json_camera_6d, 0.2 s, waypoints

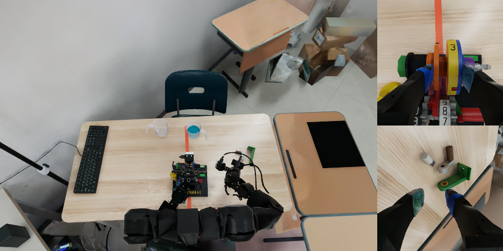R 251 212 1195, 29 -14 95, 32 -92 -23, 28. L 5 206 1171, 2 -18 98, 100 0 -2, 35. Camera 1242, -2 -50 -87
{"right": {"position": [0.251, 0.212, 1.195], "rotation": [-0.903, -0.368, 0.223, 0.317, -0.919, -0.234], "gripper": 0.028}, "left": {"position": [0.005, 0.206, 1.171], "rotation": [-0.007, -0.984, -0.179, 1.000, -0.004, -0.021], "gripper": 0.035}}

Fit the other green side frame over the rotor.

{"right": {"position": [0.269, 0.211, 1.198], "rotation": [-0.965, -0.090, 0.247, 0.025, -0.967, -0.252], "gripper": 0.027}, "left": {"position": [0.005, 0.206, 1.171], "rotation": [-0.007, -0.984, -0.179, 1.000, -0.004, -0.021], "gripper": 0.022}}
